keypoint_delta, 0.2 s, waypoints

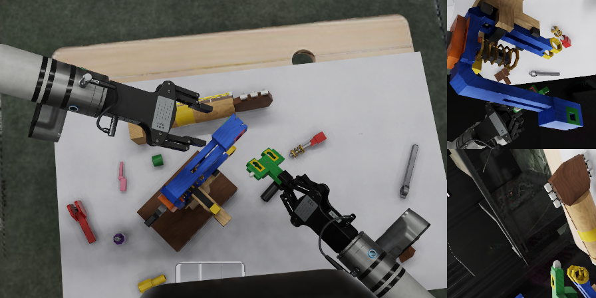R 96 790 102, -68 17 72, -33 80 -50, 9. L -36 684 168, 88 45 -16, 17 1 98, 44. Camera 1018, 0 98 19, 100 0 0

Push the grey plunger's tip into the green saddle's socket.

R497503499495508493497490499 L500500500501501504499500495
